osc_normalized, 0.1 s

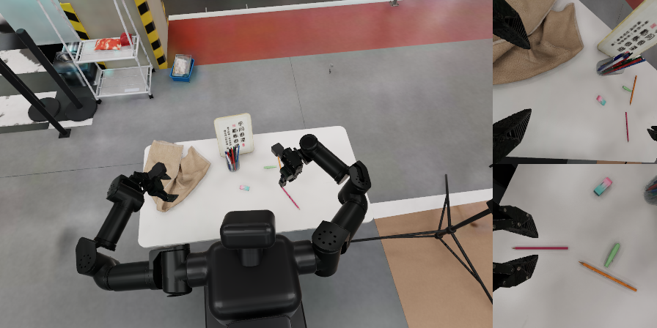R 427 -225 125, 2 0 -100, 46 -89 1, 31. L 445 312 169, 22 -53 -82, -93 -38 0, 95. Camera -156 10 1437, 48 -3 -88, -11 -99 -2

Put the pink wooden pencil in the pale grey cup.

[-0.017, -0.001, -0.044, -0.007, 0.046, -0.004, 0.33, 0.000, 0.000, 0.000, 0.000, 0.000, 0.000, -1.00]
